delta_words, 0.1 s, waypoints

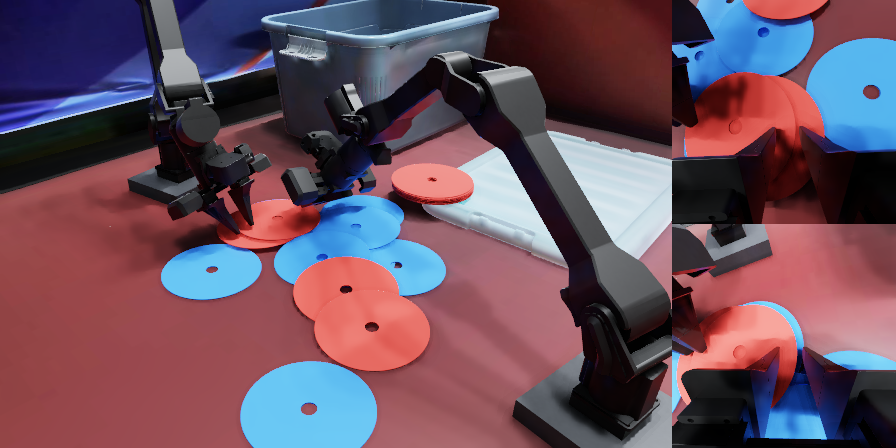R -46 475 930, -53 76 38, 72 17 67, 26. L -160 475 846, 46 85 -24, -67 15 -73, 26. Camera 499, 0 49 87, 100 0 0

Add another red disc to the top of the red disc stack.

R left 8 near 8 tipnear 1 tipleft 1 close 1 L right 6 up 2 away 8 tipaway 0 close 1
